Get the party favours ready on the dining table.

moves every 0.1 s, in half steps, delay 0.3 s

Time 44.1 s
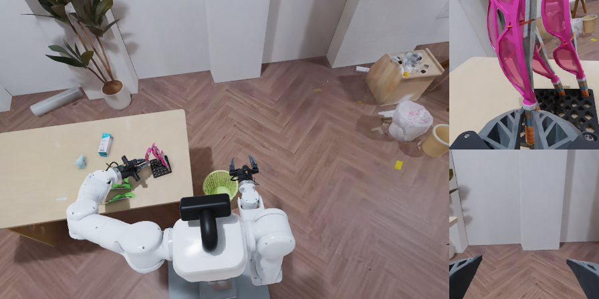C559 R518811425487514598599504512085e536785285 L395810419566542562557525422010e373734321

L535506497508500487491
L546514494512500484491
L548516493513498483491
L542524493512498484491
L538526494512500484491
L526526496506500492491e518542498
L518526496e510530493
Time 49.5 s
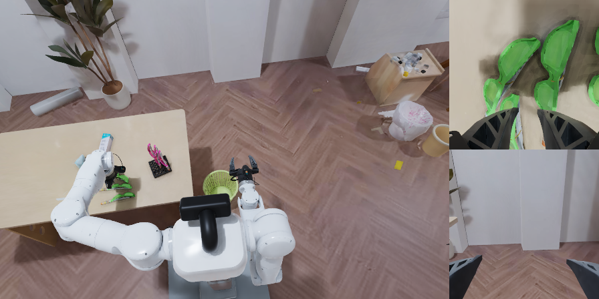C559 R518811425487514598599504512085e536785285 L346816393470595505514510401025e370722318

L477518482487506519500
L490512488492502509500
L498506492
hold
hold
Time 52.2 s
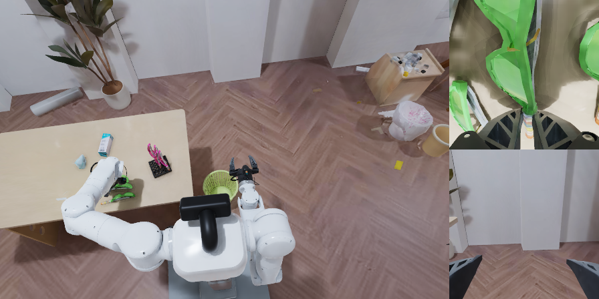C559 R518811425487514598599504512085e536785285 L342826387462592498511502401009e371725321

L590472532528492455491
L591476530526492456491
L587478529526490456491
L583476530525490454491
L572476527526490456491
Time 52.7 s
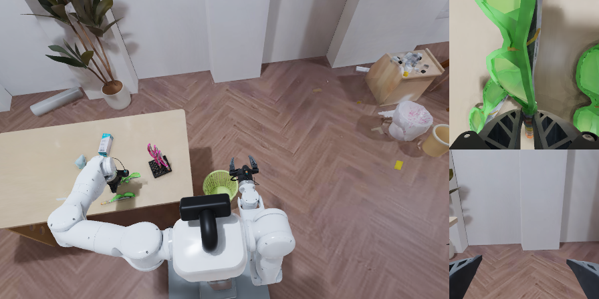C559 R518811425487514598599504512085e536785285 L364819394500598519523518404009e368722311

L565478527526490456491
L558482523526490456491
L552484523526490456491
L542486520524488457491
L536490520525488459491
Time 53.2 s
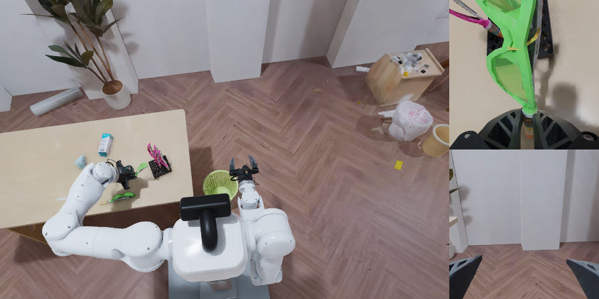C559 R518811425487514598599504512085e536785285 L384813402538582543541527413009e366723305

L531498517523490461491e504534501
L526506510519490462491e508540506
L518510511516492472491
L514516510511494482491
L507508510505496490491
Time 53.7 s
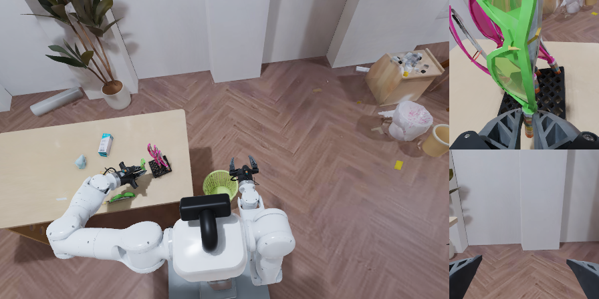C559 R518811425487514598599504512085e536785285 L395809408559550563560526424009e367728305

L501504502
hold
hold
hold
L520500502500496500491
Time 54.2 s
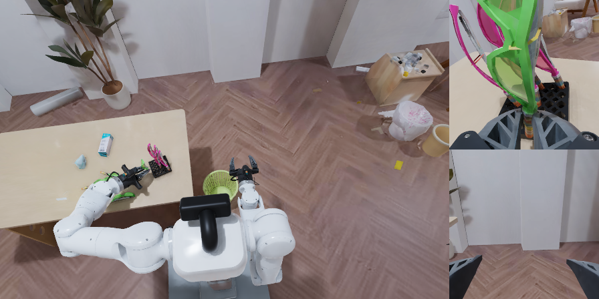C559 R518811425487514598599504512085e536785285 L397811409560542568564524427009e368732306

L541502504500492500491
L559508502499492498491
L561514501499492498491
L554520499499492498491
L550522499499492498491
L535524499
L527522498
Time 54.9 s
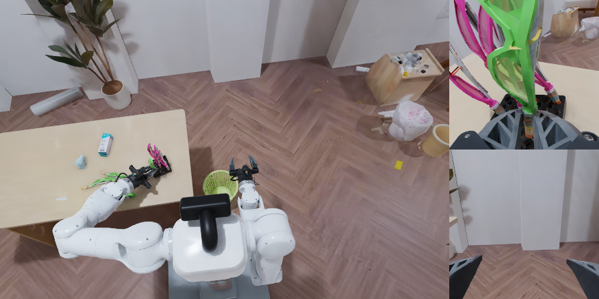C559 R518811425487514598599504512085e536785285 L408813411555541573570524433009e368732306

L510518499
L503514497
L501512496
L501512496
L502510493
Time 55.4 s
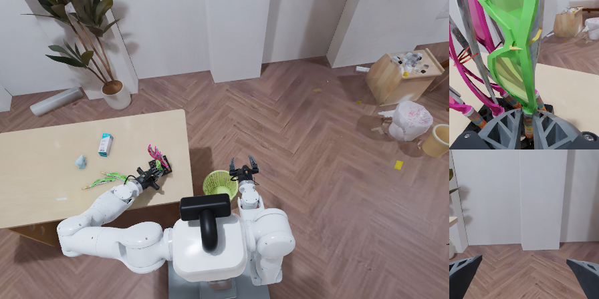C559 R518811425487514598599504512085e536785285 L414817411554541573572523434009e369735307

L503508491
L505508488496500499491
L505508488493500498491
L503510495485500492491
L501512502478502490491
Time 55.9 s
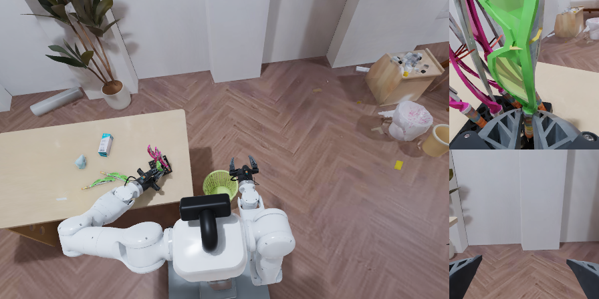C559 R518811425487514598599504512085e536785285 L414818410554541574572522435009e369735308

L494504514478500490491
L492498520480500490491
L495496516490500495491
L494498514495498497491
L497502511492500494491
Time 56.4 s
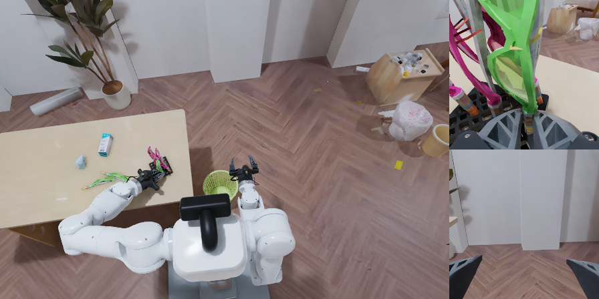C559 R518811425487514598599504512085e536785285 L414821410558550564573503431009e370736310

L497500509495500497491
L498498507
L499500503
hold
hold
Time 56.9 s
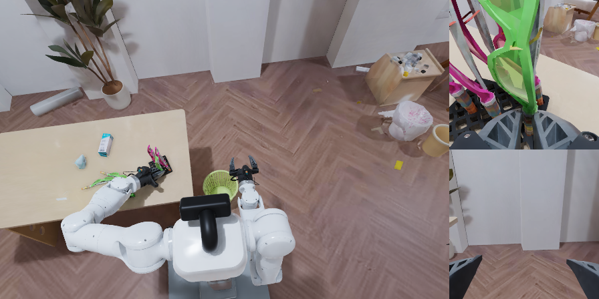C559 R518811425487514598599504512085e536785285 L413821411559551563573499432009e371736311

hold
hold
L499498503500500500514
L499498503500500500513
L500500500500500500510
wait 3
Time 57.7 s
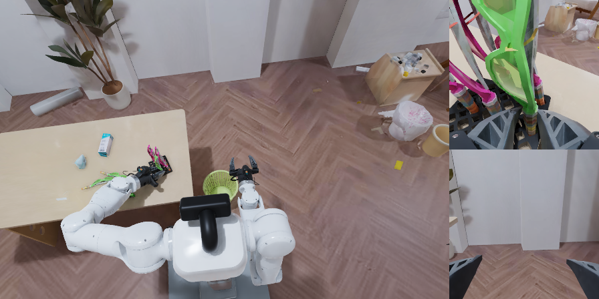C559 R518811425487514598599504512085e536785285 L413821412559551563573499432021e371736312

hold
L484496490496502508500
L467490481492504515500
L444488482488506527500
L434492483482508537500
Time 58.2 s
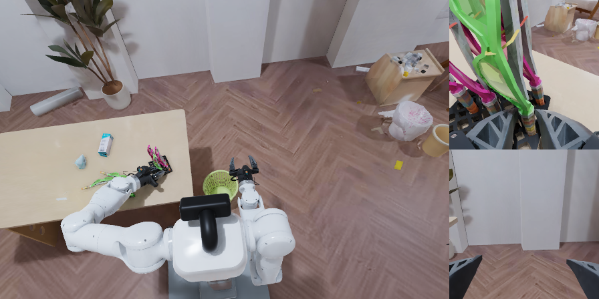C559 R518811425487514598599504512085e536785285 L412822411559553561573499431021e370735311

L414488488480508542500
L400488488479508545500
L385490488479508545500
L381492488480508542500
L379492488480508542500
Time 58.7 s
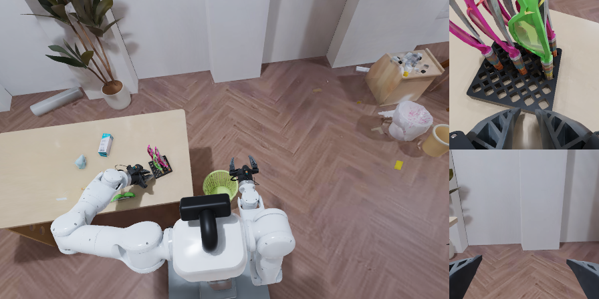C559 R518811425487514598599504512085e536785285 L393821405539580546565510425021e368728309

L381492488479508540500
L381490488481506538500e506504519
L379490482481506538500e506506519
L384490480481506538505
L384488478479508540505
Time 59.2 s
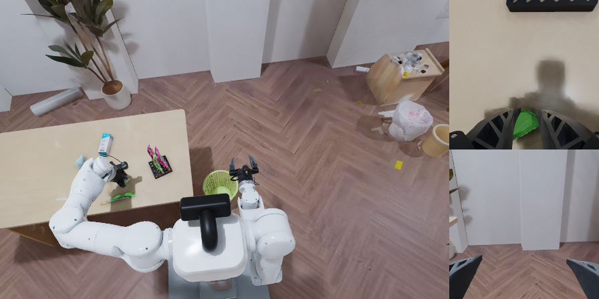C559 R518811425487514598599504512085e536785285 L358819400504597523551518416021e369725314

L386486478478510543500
L385488476476508543500
L405494480477508541500
L421498481479508538500
L443508487485506526500
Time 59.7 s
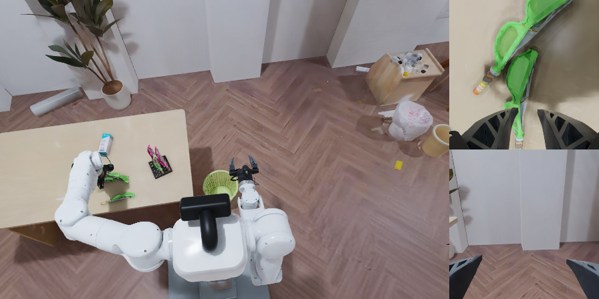C559 R518811425487514598599504512085e536785285 L328817394468595505537517409026e371726321

L457516491490502516500
L475512493494500508500
L492506494
L497502497
hold
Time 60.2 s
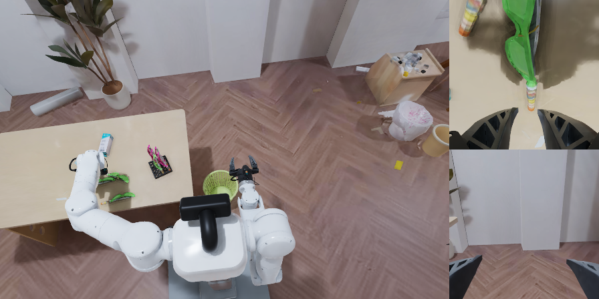C559 R518811425487514598599504512085e536785285 L317818391452588497531514406026e374728327

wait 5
L497512499
L495524497
L497532499
L496534501
L498530501
L498524501
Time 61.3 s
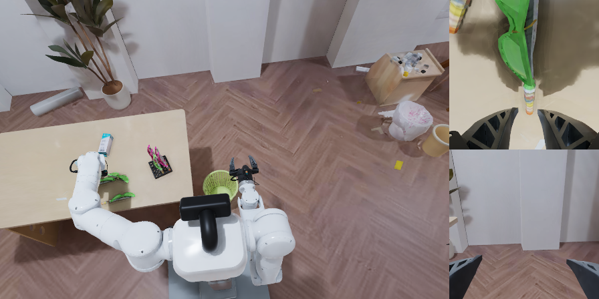C559 R518811425487514598599504512085e536785285 L315823391451587497531514406026e376731329

L499516503
L501510502
L501506502502500499490
L501504502502500499490
L501502502501500497478
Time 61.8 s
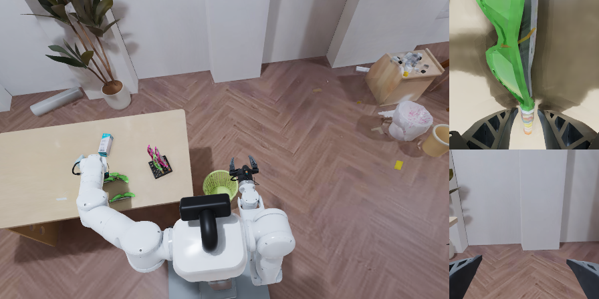C559 R518811425487514598599504512085e536785285 L315828391451587496531513406026e379734331

L501502502501500497482
L509488501504500492491
L516478499506500487491
L527472498513502475491
L539472496518504463491
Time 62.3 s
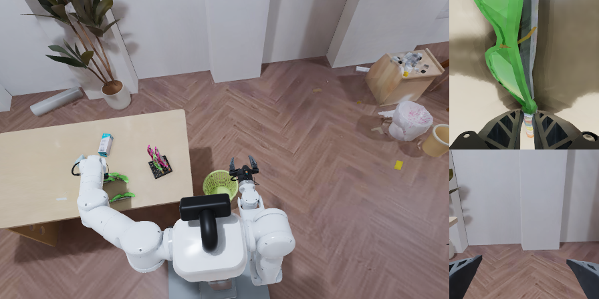C559 R518811425487514598599504512085e536785285 L315828390453588497530513406010e377733329

L549470490522502457491
L560472491523502455491
L574474489525502452491
L583476484525502452491
L592476485525502454491
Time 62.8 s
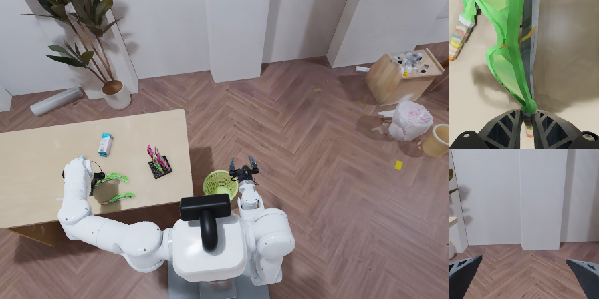C559 R518811425487514598599504512085e536785285 L326822388484598513533518407010e370727316

L599478489525500454491
L609480499526500456491
L611480505526498456491
L612478523526496456491
L608482535526494456491
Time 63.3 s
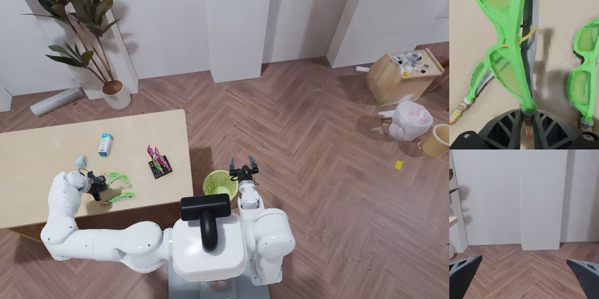C559 R518811425487514598599504512085e536785285 L351816386526590536542523412010e366723301

L602484556526492458491
L593488569525488460491
L579490576526484464491
L565496572524480469491e511546522
L547508554515484481491e510544518
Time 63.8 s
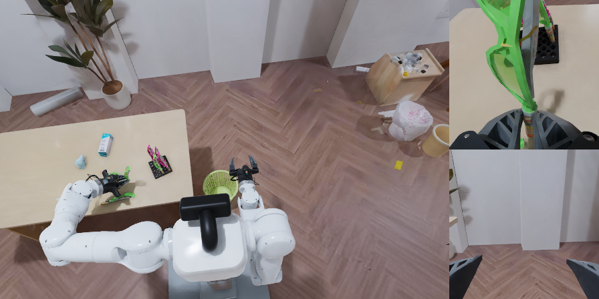C559 R518811425487514598599504512085e536785285 L378810399553560560558525423010e366725300

L534510540510488486491
L513504521506494494491
L504500507
L499496504
L501496504
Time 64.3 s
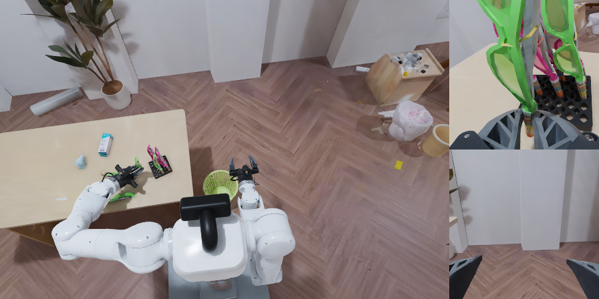C559 R518811425487514598599504512085e536785285 L389811412553542573571524434010e368732304

L501496504
L501496504
hold
hold
hold
L510502512
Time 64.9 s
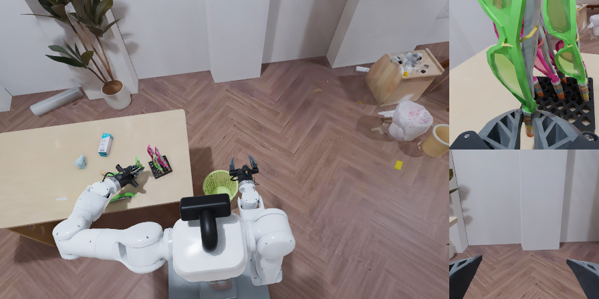C559 R518811425487514598599504512085e536785285 L389811412553542574571525435010e368733305

L519506521
L524508530
L523510533
L522512531504498499491
L519516527
L514522517
L507522510
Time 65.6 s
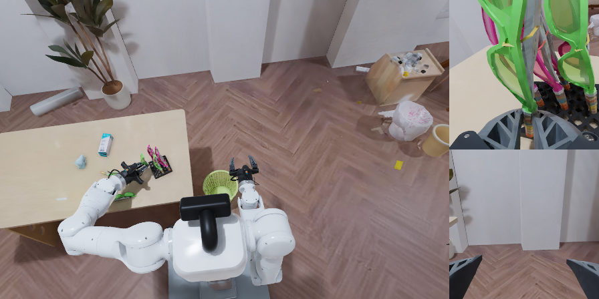C559 R518811425487514598599504512085e536785285 L395814419553541574572525435010e370737309

L501518502
L499516498
L498516494
L499514492
L501512489
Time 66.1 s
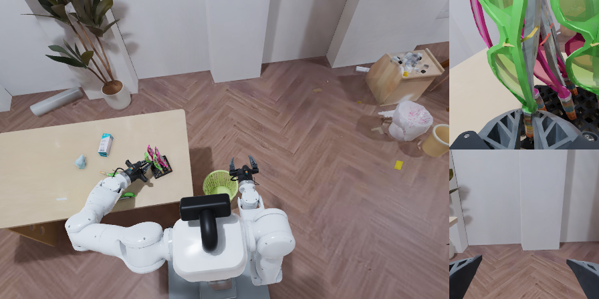C559 R518811425487514598599504512085e536785285 L397818422553540575572525435010e372740313

L503508489
L505506488496502499491
L503506489493500498491
L499506498486500494491
L497506505480500490491
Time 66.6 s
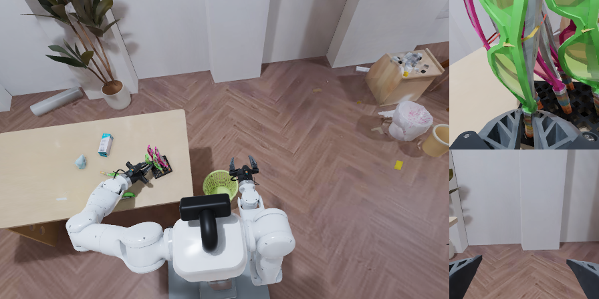C559 R518811425487514598599504512085e536785285 L398819420553541574572525435010e373741313

L492502513479500488491
L492500515480500490491
L492496513490498495491
L494498513494500496491
L494504508490500495491
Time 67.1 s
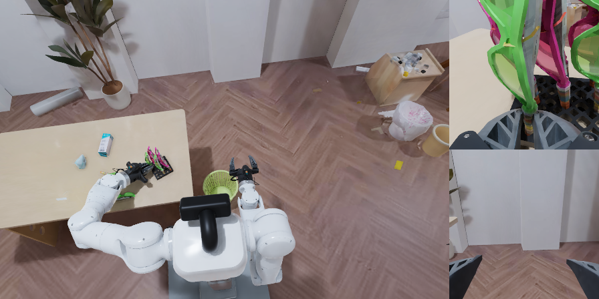C559 R518811425487514598599504512085e536785285 L397822420557549566573506432010e374741316

L495500510495498497491
L497500503
hold
hold
hold
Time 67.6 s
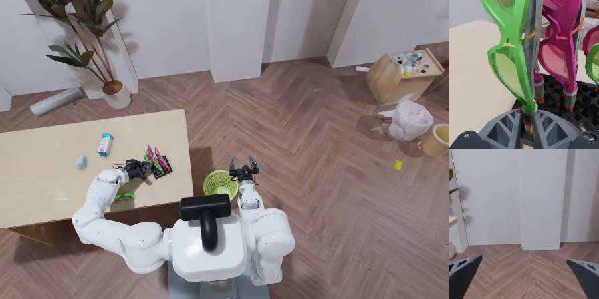C559 R518811425487514598599504512085e536785285 L397822422558550564573501432010e375742319

hold
L500500500500500500514
L500500500500500500513
L500500500500500500509
hold
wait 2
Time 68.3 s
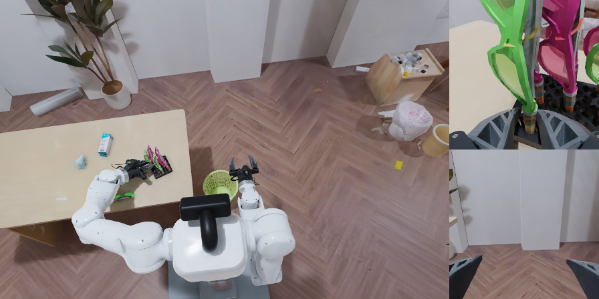C559 R518811425487514598599504512085e536785285 L397822422558550564574501432021e375742319

L482492489500504506500
L462486481498508513500
L440482483499514530500
L431484488498520540500
L419484496498522545500
L408486500497522549500
L404488503495522550500
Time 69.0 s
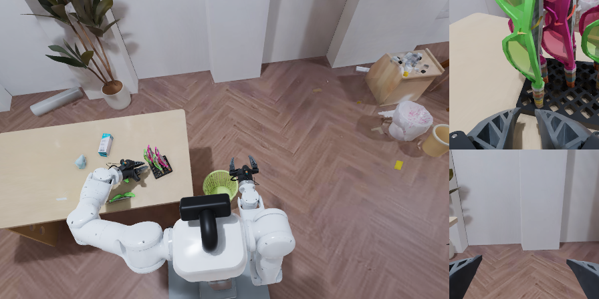C559 R518811425487514598599504512085e536785285 L384819418552565556562516423021e373737319

L404488503494524548500
L409490504494524546500
L412490501492522549500
L424492497491522549500
L432490497491522549500
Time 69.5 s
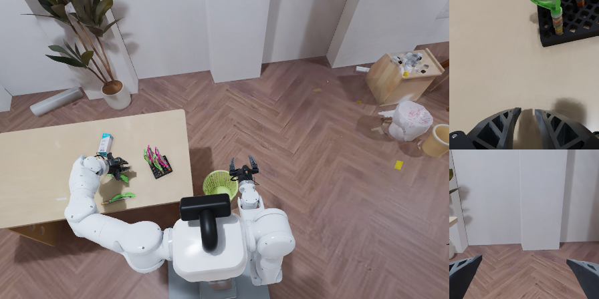C559 R518811425487514598599504512085e536785285 L362818417531585543535532412021e374731323

L444492495488522548505
L453492490488522548505e497492497
L461494489488522548500e495494491
L471496488487520544500
L477500486484522547500
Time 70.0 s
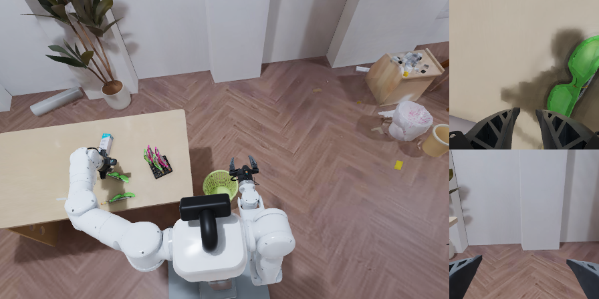C559 R518811425487514598599504512085e536785285 L343817415495595530500530405025e374727327

L479500488484522547500
L488504489485520545500
L493506492486518542500
L498510494489514531500
L497512497492508521500
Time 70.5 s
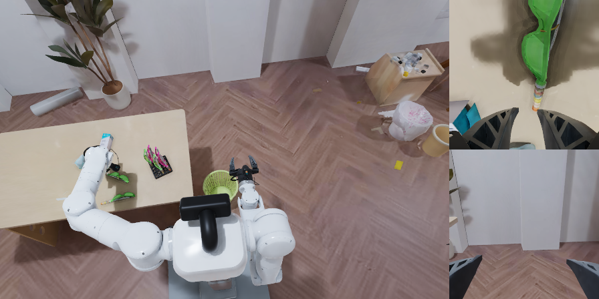C559 R518811425487514598599504512085e536785285 L335817411459589522473511404025e374726326

L497508497495504510500
L501506497
hold
hold
hold
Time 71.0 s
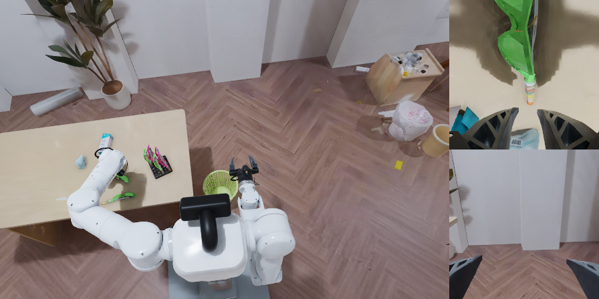C559 R518811425487514598599504512085e536785285 L335819410447582520465500406025e375727329

hold
L497514499
L497528499
L497536499500498500500
L496536499
L496530499
L497524499
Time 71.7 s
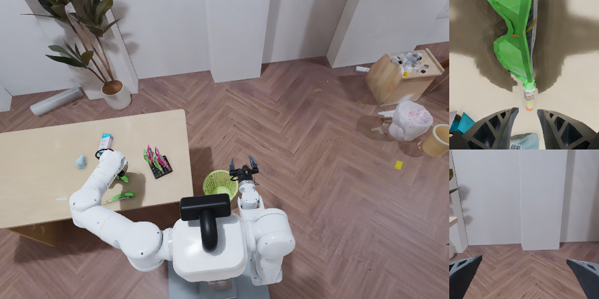C559 R518811425487514598599504512085e536785285 L335823410447582520465500406025e376729330

L497518499
L498512501
L498506501500500500490
L500502500500500500490
L500502500500500500478
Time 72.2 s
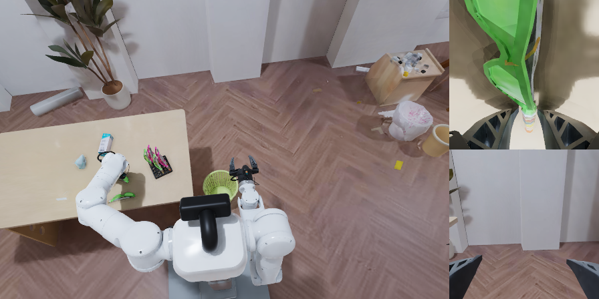C559 R518811425487514598599504512085e536785285 L334828410446582519466500406025e379732332

L500502500500500500483
L502502499500500500491
L502502499500500500491
L502502499500500500491
L506488500503496495491
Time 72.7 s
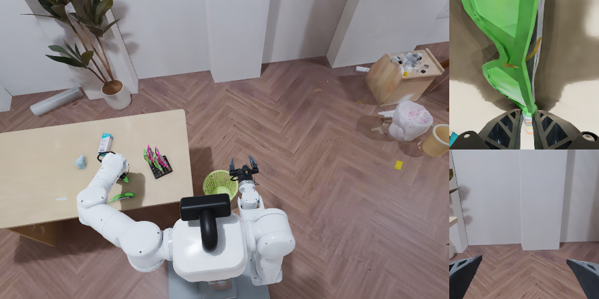C559 R518811425487514598599504512085e536785285 L334829410447582519466500406010e378731331

L510476499505494490491
L518468505510488478491
L526468509515482468491
L535468510519480462491
L544468507521478460491
L553470508520478458491
L559472508520478456491
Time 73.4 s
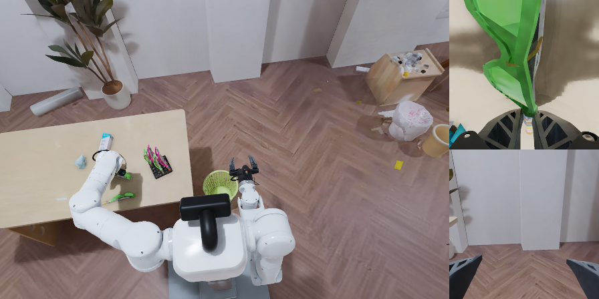C559 R518811425487514598599504512085e536785285 L341824410467592522482517403009e374728326

L564476503518478457491
L565478500518478458491
L566478498520480458491
L567478493518480457491
L564480490518480457491
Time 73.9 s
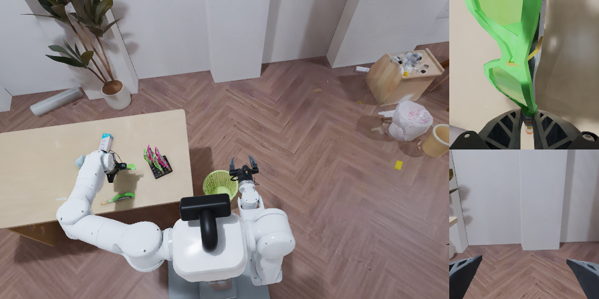C559 R518811425487514598599504512085e536785285 L357818411496594533510533406009e370726317

L565480492518480457491
L561482487518482457491
L560480489518482457491
L551486488518482457491
L547488489518484457491
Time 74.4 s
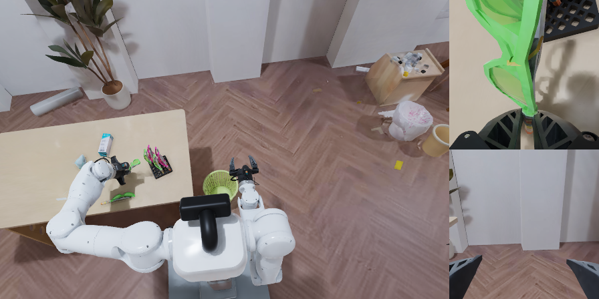C559 R518811425487514598599504512085e536785285 L375813409526582551542538418009e367725306

L537494490516484459491
L531500492513484462491
L524508497510490472491
L519514500507494481491e504524501
L509510501503496491491e503518497
